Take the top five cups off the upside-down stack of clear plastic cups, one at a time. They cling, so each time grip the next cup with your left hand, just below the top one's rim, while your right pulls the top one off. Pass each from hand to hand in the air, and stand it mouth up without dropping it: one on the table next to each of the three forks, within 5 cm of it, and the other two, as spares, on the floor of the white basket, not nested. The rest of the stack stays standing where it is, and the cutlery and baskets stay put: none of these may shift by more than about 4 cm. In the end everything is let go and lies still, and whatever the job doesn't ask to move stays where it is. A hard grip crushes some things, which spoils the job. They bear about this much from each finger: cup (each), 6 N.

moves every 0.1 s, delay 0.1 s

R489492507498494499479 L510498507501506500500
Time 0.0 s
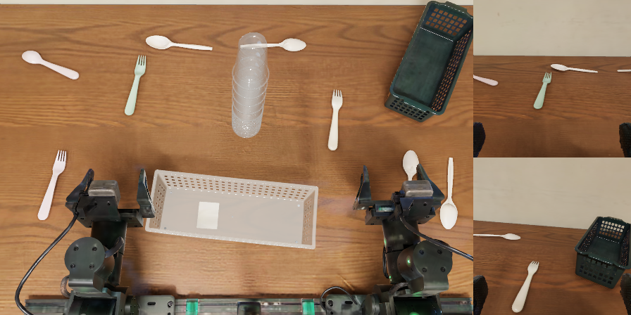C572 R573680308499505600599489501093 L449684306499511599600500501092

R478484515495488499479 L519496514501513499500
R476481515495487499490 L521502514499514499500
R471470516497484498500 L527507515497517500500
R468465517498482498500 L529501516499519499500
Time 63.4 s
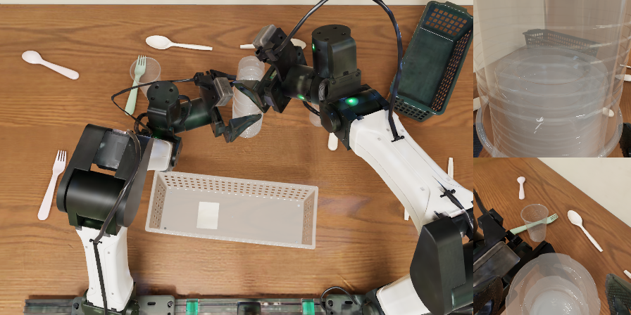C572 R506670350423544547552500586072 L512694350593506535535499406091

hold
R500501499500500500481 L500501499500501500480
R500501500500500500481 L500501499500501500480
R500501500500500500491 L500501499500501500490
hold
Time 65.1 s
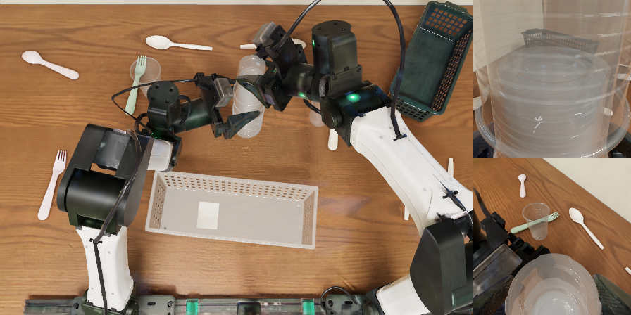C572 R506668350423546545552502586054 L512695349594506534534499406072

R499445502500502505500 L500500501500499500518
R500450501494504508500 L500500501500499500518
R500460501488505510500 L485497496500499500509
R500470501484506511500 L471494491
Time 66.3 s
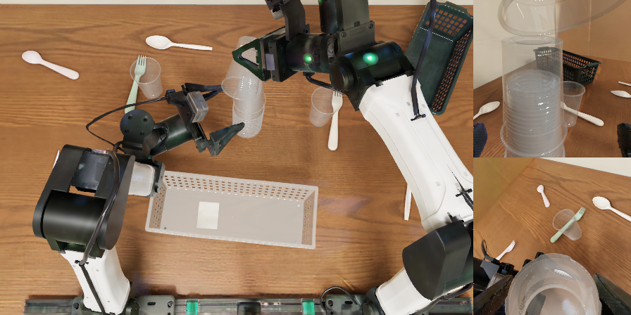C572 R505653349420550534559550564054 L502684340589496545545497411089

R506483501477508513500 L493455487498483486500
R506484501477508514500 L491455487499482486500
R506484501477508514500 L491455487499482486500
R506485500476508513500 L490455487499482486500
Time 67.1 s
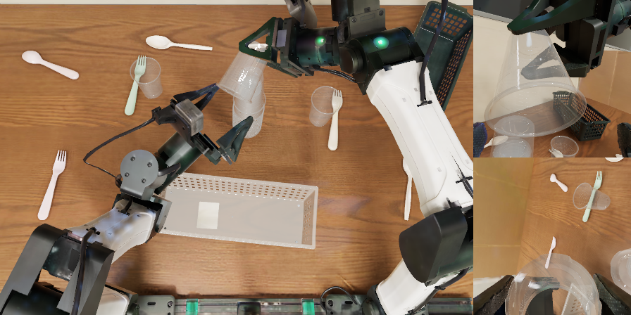C572 R507652348415548523552584518054 L502659330570478568566484426089

R505487502487505509500 L487476493499487490500
R505487502489505507500 L489478492500489491500
R506488502490504507500 L490480492500490492500
R505489503491504506500 L489483492499491493500
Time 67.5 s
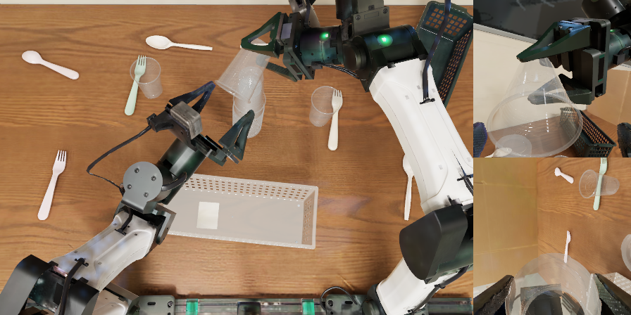C572 R507651347413545520546589502054 L501652328561473574572479433089

R505490503493503505500 L489486493499492494500
R505490503496502504500 L490488494500493494500
R506489502491503507500 L492492496500495495500
R507489501485505509500 L493495497500496497500
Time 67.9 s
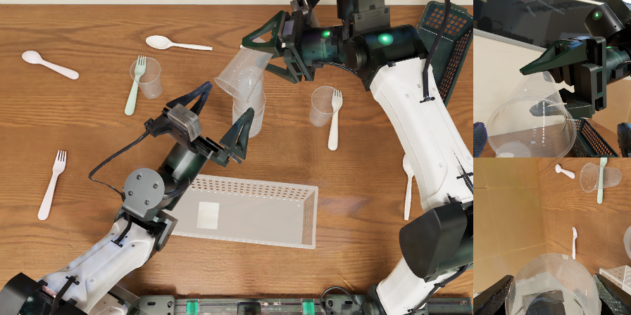C572 R507651347412544518543590493054 L500649327556471578574476438089

R508490501479507511500 L493496496500497497500
R507491500477507512500 L494496496500498497500
R507494499475507512500 L494496496
R508496497473507512500 L495496495
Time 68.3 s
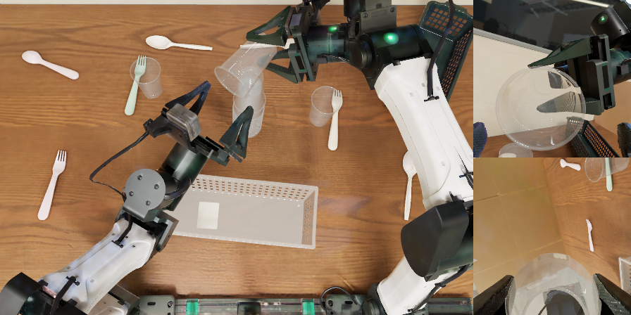C572 R508649347409539516534590473054 L500649327554471579575475439089

R508494497473507512500 L496497496
R508493496473508512500 L497499497
R507491496481505509500 L498501499
R506489495488503506500 L499502499
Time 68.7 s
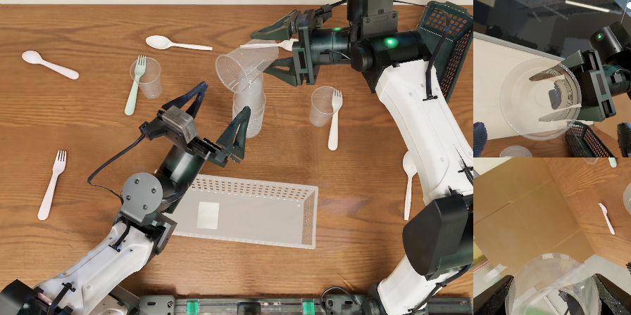C572 R509651347407534514522582448054 L499647326552469579576474440089

R506485496496501504500
R506486497
R506486498
R506486498
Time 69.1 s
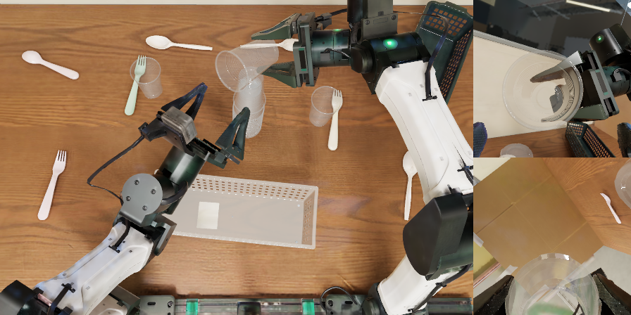C572 R509651347406532512519578440054 L499648326552469580576473440090

R505487498
R503488497503500501500
R501488497503500501500
R500491498
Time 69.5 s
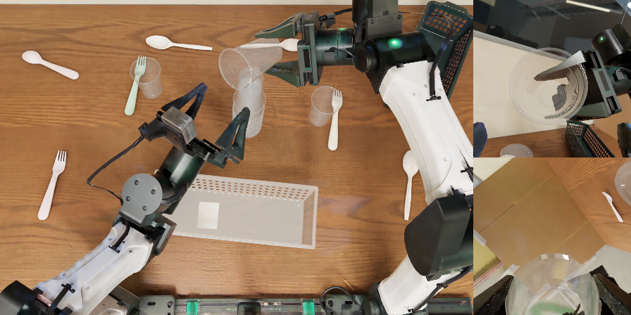C572 R511650347406531513518578440054 L499648326552469580576473440090

R500495500
R500498501
hold
hold
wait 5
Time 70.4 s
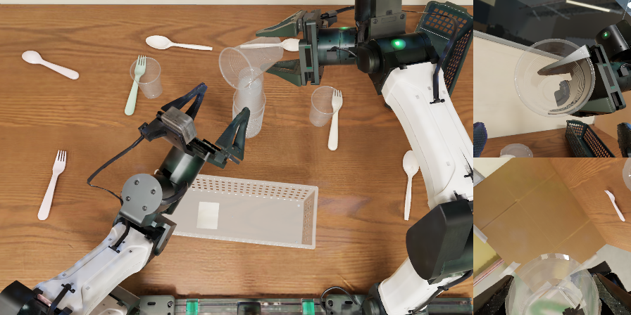C572 R511648346406531513518579441054 L499648326552469580576473440090

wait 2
L501492505503499499500
L501483509505497497500
L507485515504498498500
L511487521503498499500
L510489516
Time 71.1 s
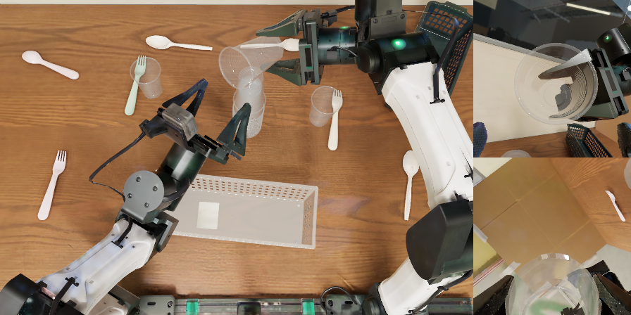C572 R511648346406531513518579441054 L499647328551468580576473440090

L509485514
L508479514503500500500
L507475516503500500500
L506476516
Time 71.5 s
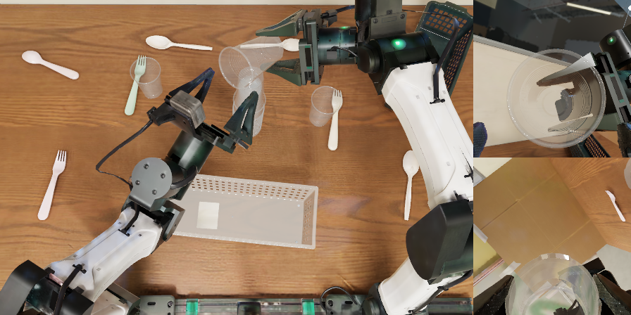C572 R511648346406531513518579441054 L502644331551468580576473441090

L503481514502499500500
L501486514
L500489511
L500490509
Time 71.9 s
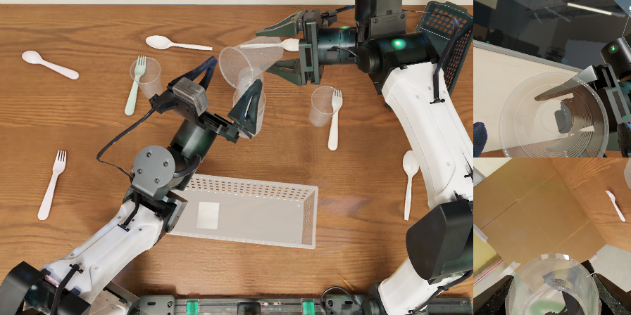C572 R511648346406531513518579441054 L503641334551468580576473441090

L501492507
L501492507
L501492507
L501494505
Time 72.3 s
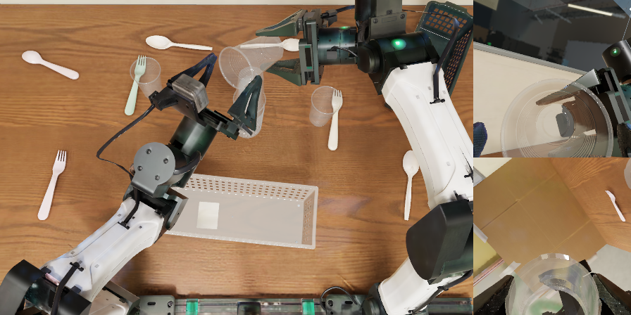C572 R511648346406531513518579441054 L503640335551468580576473441090

L501497503
L500499501
hold
hold
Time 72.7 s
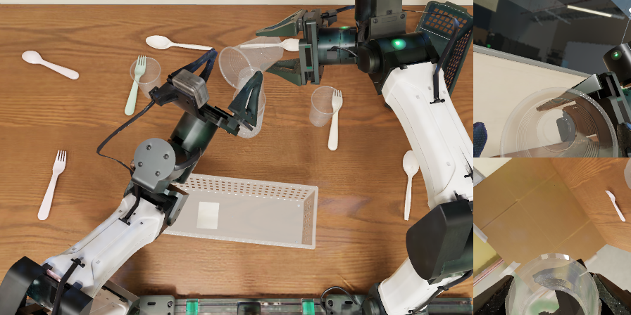C572 R511648346406531513518579442054 L503639336551467580576474441090

hold
L500499500500500500481
L500499500500500500481
L500499500500499500491
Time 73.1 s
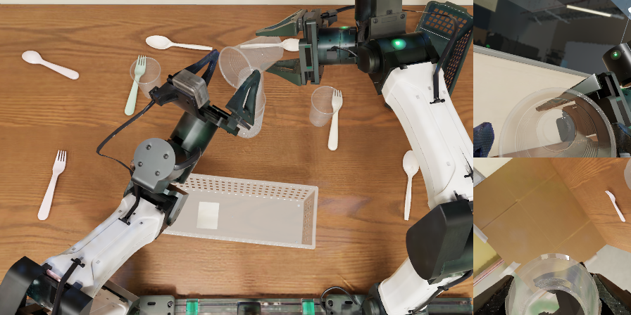C572 R511648346406531513518579441054 L503639336551467579576474440076

hold
hold
hold
hold
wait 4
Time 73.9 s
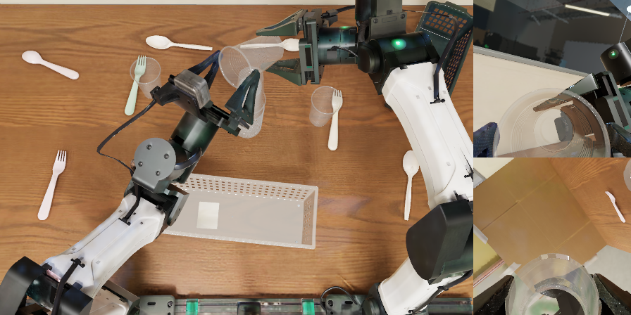C572 R511648346406531513518579441054 L503639336552467579576474440072

hold
L498499501
hold
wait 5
R500500499500500500538
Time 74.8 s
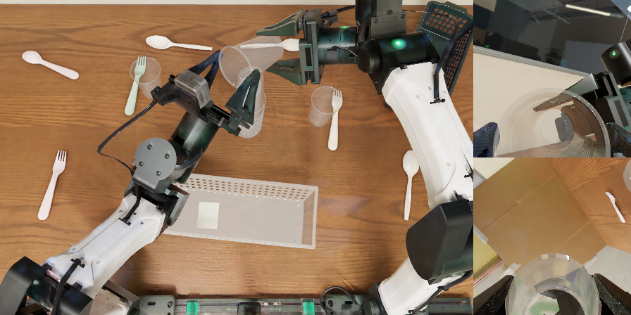C572 R511648346406531514518579441054 L504639336551467579576474440072

R500500500500500500538
R500500500500500500518 L501498498
L503498496501503501500
L504498496501504501500
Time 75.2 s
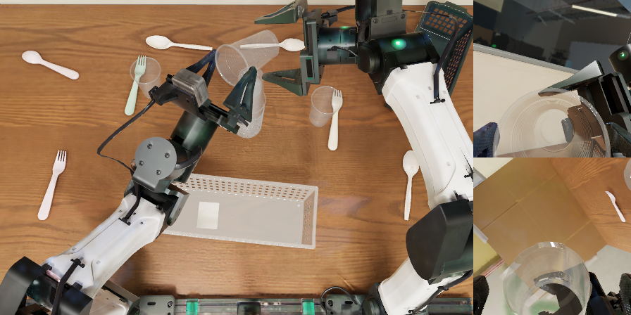C572 R511648346406531513517579441091 L502639337548468581578473443072

L504498496501503501500
R515499498503499499500 L497499487499503502500
R529497495506498498500 L490500478496502503500
R526496497508498498500 L490500479498501502500
R515497500517496497500 L493513481494500505500
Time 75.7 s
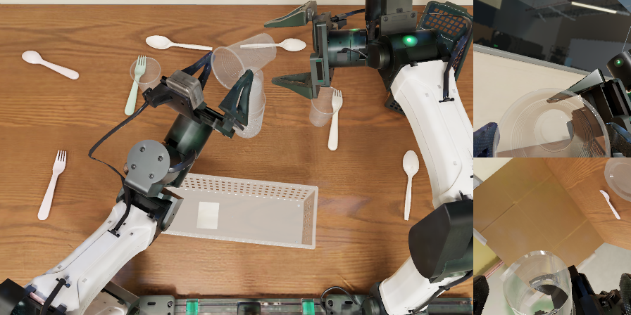C572 R516648345406533513518577440091 L500636333549469581578474443072

R504503498522493495500 L497531485487499510500
R502508497524491493500 L498536483484498512500
R503511498526491491500 L498528480487497510500
R503513500527492490500 L498528481487496510500
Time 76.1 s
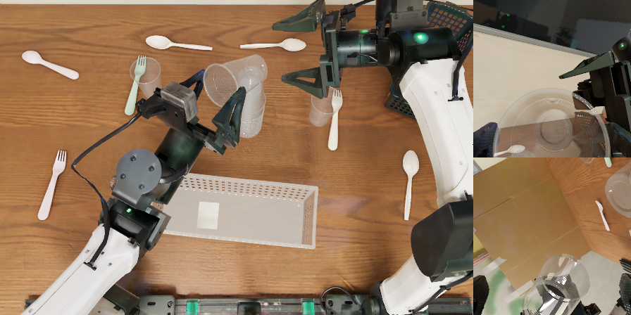C572 R518648345407533513525587457091 L498640327551484584580473446072

R502514501528493489500 L497531483486495511500
R502517501527493489500 L497530484487495511500
R502520499526493489500 L497525484488495511500
R501520498526493488480 L497521485489495510500
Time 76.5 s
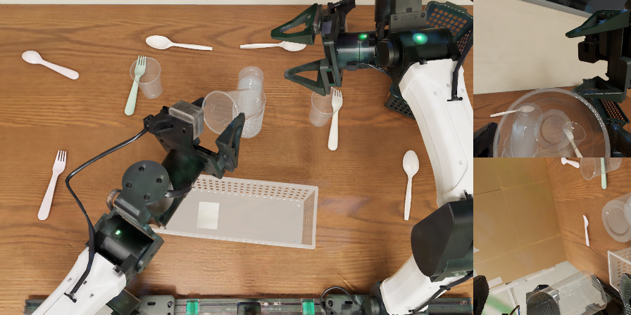C572 R519651345408536515534593483091 L498650321550506586585475453072

R501518496526493488480 L497516486489494509500
R501515496527492488490 L497513486490494509500
R500515495527492488500 L497513486490494508500
R499516496527492488500 L496514487489494508500
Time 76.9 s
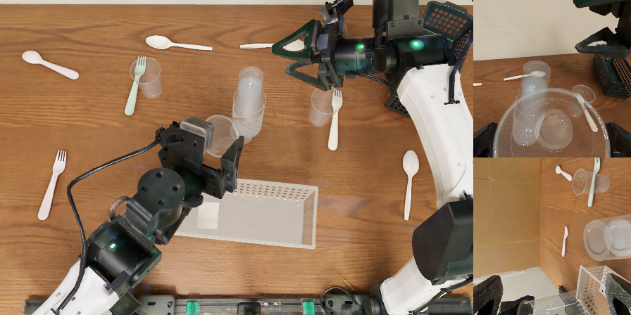C572 R520656346410540519543589513072 L497659314544529585589481459072

R498517495526492488500 L497515487489493507500
R499517495526492488500 L497514487489493507500
R499517495526492488500 L498516487488493507500
R499517495526493488500 L498518489488493508500
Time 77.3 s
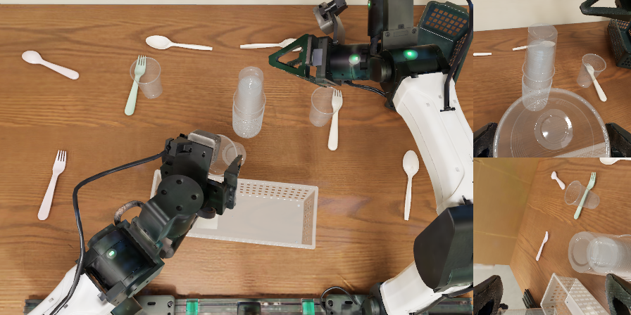C572 R520659346412542522548580536072 L496664308538544581592486464072

R499518495525493488500 L499519488488493508500
R499518494524493488500 L499519488488493508500
R499518495524493488500 L499519488488492508500
R499518495524493488500 L500519488488492508500
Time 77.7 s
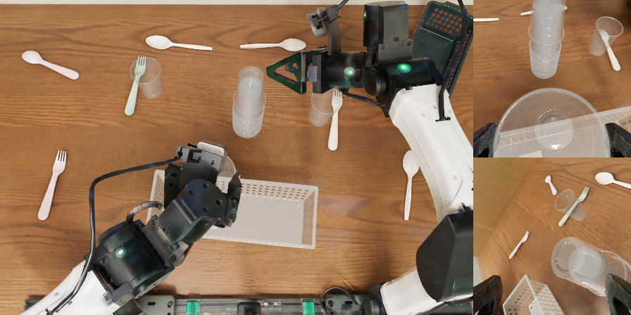C572 R519663346414543527550563559072 L495671303529560574595492469072

R499517495524493488500 L500519488489492508500
R500514494517495490500 L501512493493494504500
R500514494515495491500 L501511494494494504500
R499513495514496492500 L500511493494495505500
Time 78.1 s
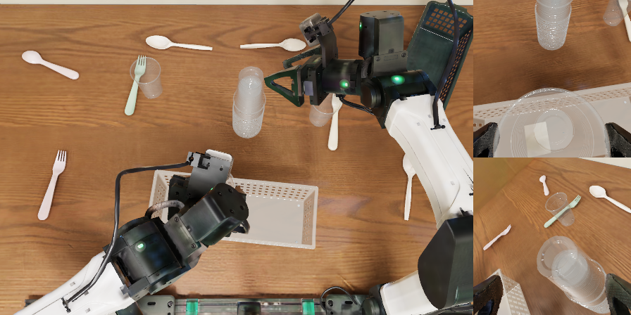C572 R519666346415544531550544575072 L495677298520572567597497474072

R499513495514496492500 L501513493493495505500
R499512494510497493500 L501511495495496504500
R499512495513497492500 L501506498498497502500
R499513495516496492500 L502504499
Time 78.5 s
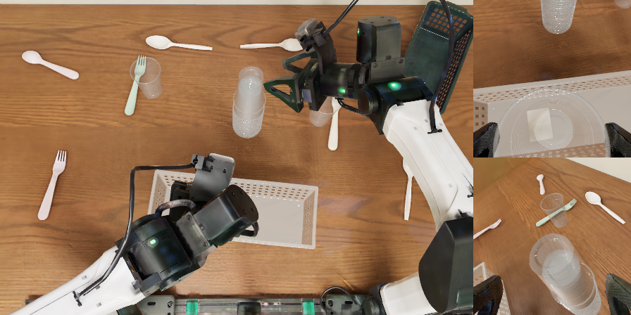C572 R519668346416543533548530582072 L495680296515577562597499477072

R499514494514496492500 L501503500
R500515494514496491500 L501503500
R499515495516496491500 L501503500
R499514495515496492500 L501503500
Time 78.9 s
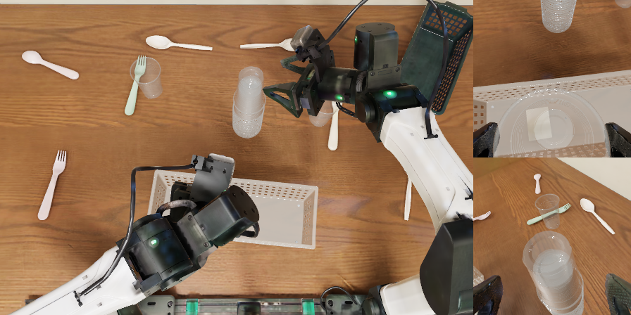C572 R519670346417542536545514588072 L495680296515577562598499478072

R500512494509498494500 L500503501
R500510494504499495500
R500507494502500496500
R500506494501501497500
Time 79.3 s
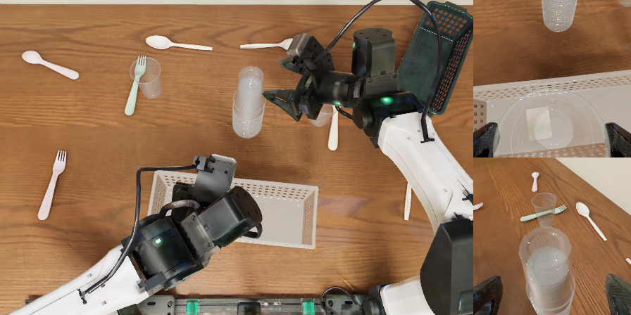C572 R519671346417542538542503591072 L495681296514577562598500479072

R500506494
R500507494
R500506497
R500504499
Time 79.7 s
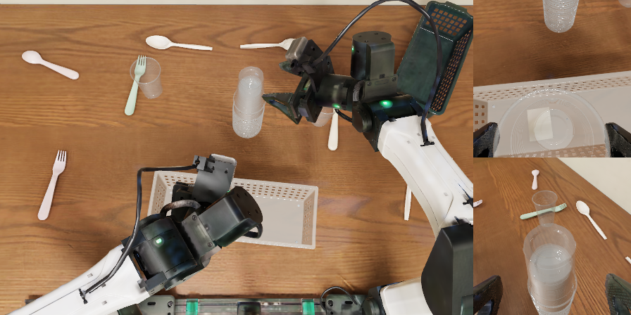C572 R519672345418543538543501590072 L495681296513577562598500479072

hold
hold
hold
hold
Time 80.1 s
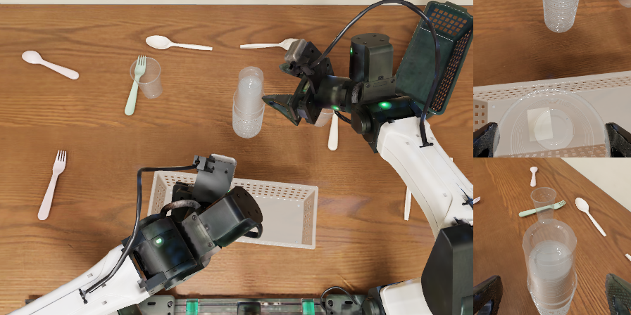C572 R519673345419544539543501590072 L495681296513577562598500479072

hold
L501514502498500503500
L501528504496499506500
L499539503496499505500
L494546500497499505500
L491544498497499504500
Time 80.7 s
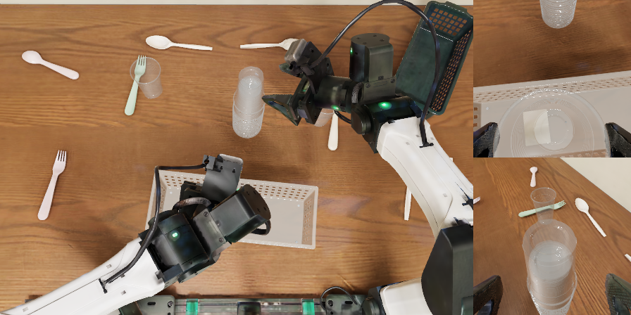C572 R519673345419544539543501590072 L497687297511578561598502479072

L492540499498499503500
L492532499498499502500
L492528498498499502500
L492525498
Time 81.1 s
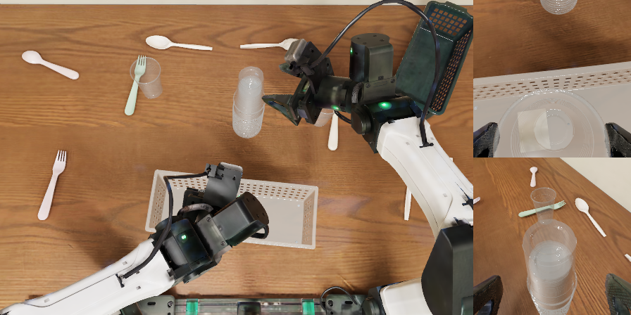C572 R519673345419544539543501590072 L497697297511578561598503479072

L492524498498499502500
L492522498498499503500
L492518498498499502500
L493517499
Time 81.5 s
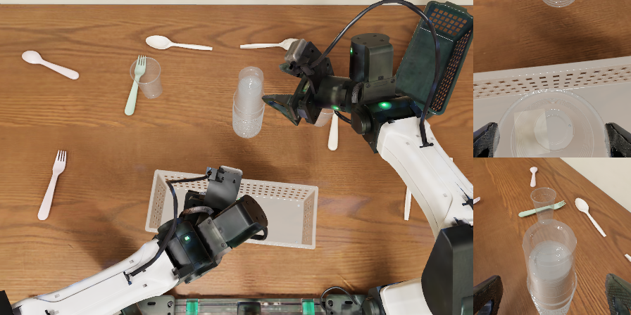C572 R519673345419544539543501590072 L497701297511579561598503479072

L494517499
L494518500
L494518499499499502500
L493515499
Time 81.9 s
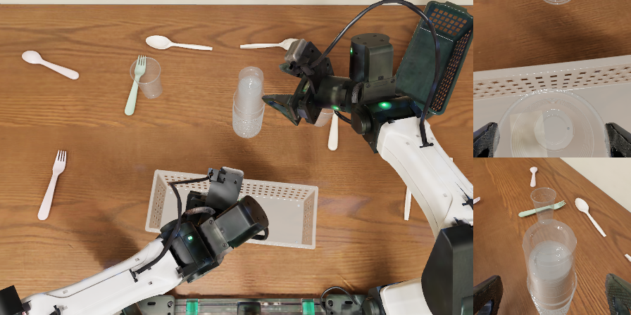C572 R519673345419544539543501590072 L498704298511578561598502479072

L492512498
L492510498
L492510498
L492509498
L492509498
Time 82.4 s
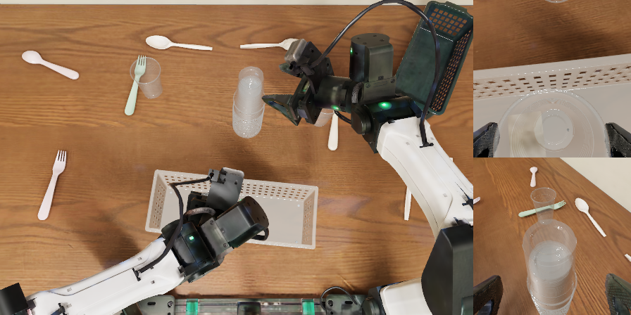C572 R519673345419544539543501590072 L498705298511578561598502479072

L493507499
L495504500
L497502501
hold
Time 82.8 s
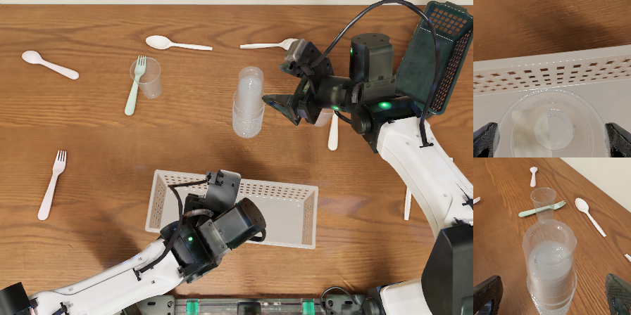C572 R519673345419544539543501590072 L496707297510579560598504480072

hold
hold
hold
L500500500500500500519
L501500500500500500519
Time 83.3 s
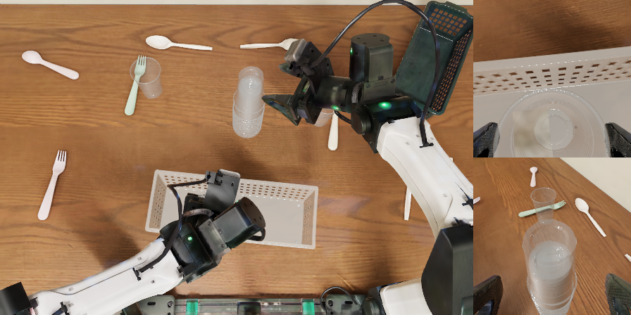C572 R519673345419544539543501590072 L496707298509579560598504480077

L502495501500500499510
L504490502
L505481503501501498500
L508472504502501497500
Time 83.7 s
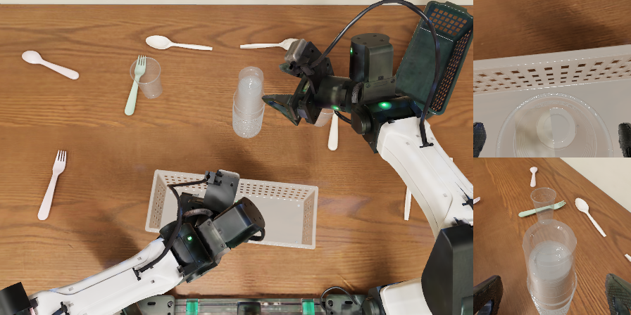C572 R519673345419544539543501590072 L495708297508580560598505480091

L511459511505506492500
L511451516508511489500
L510458523509517488500
L512468527510523488500
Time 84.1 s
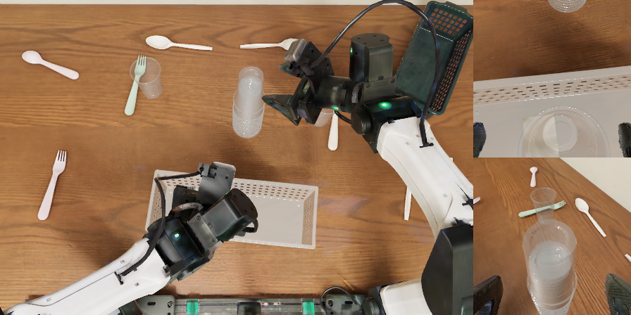C572 R519673345419543539543501590072 L494699301514576563598500479091

L510481526509527490500
L508495520508531493500
L510500517508533494500
L513500516508534493500
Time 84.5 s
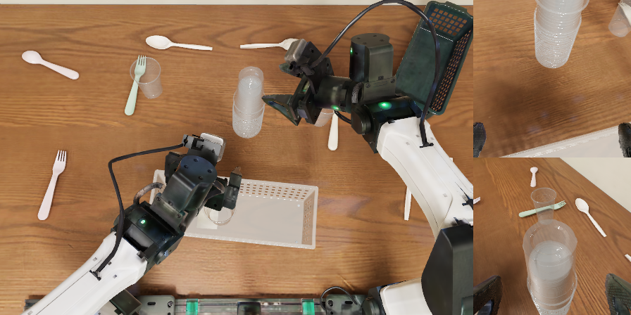C572 R519673345419543539543501590072 L493691315534562571593491464091

L515502515508535493500
L516504514508535492500
L517503514508535490500
L517503513509535489500
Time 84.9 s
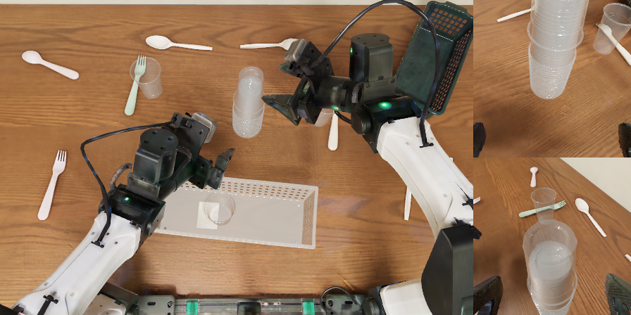C572 R519673345419543539543501590072 L492692326553551567581490443091

L517501514510535488500
L517495516512534487500
L517490519514534486500
L516489520515533486500
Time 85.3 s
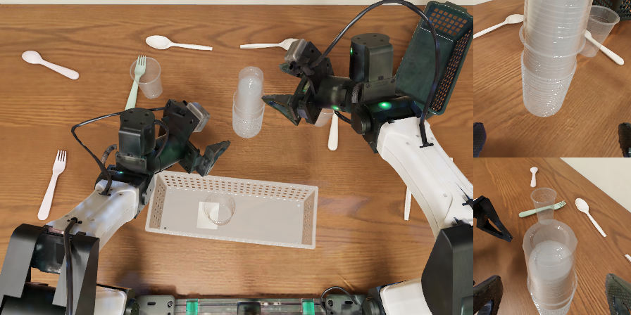C572 R519673345419543539543501590072 L492698334573540555564487424091

L514488509511526489500
L512490506510524490500
L511490507511523490500
L508494511511521490500
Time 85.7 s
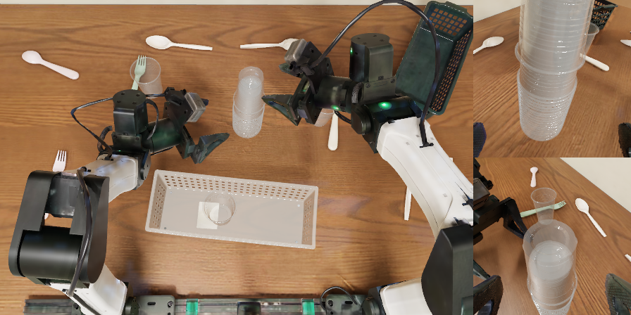C572 R519673345419543539543501590072 L494699340586528542546489412091

L507493504508517492500
L507493502508516493500
L507491503508515494500
L505494505508514494500
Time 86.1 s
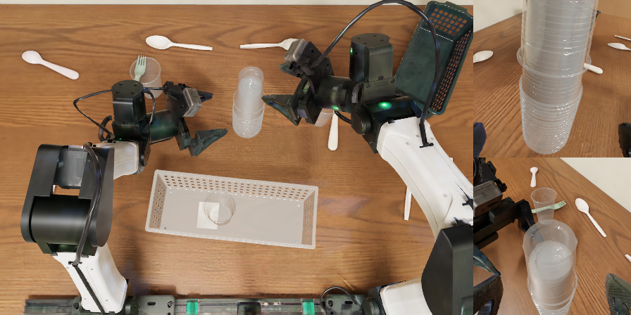C572 R519673345419543539543501590072 L494701344592521532535492407091

L504495504507513494500
L504496503507512494500
L504496503506512494500
L504495503505512495500
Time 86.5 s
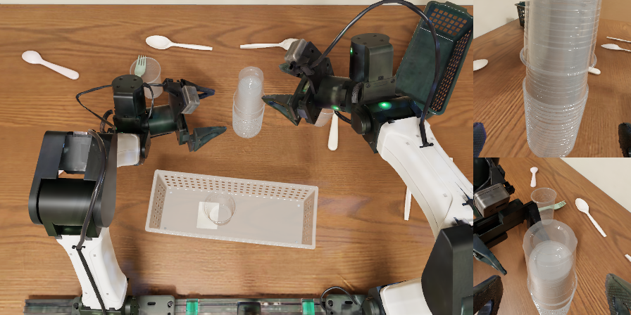C572 R519673345419543539543501590072 L494702346595516526528495404091

L503493501505510496500
L503492499505508496500
L503492498504506497500
L503494498502506497500
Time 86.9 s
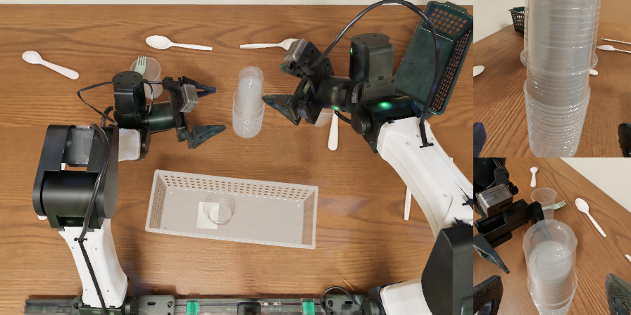C572 R519673345419543539543501590072 L495702347596513523523498403091

L503494498501505498500
L502494498501505498500
L502495499501504498500
L502496499501503498500
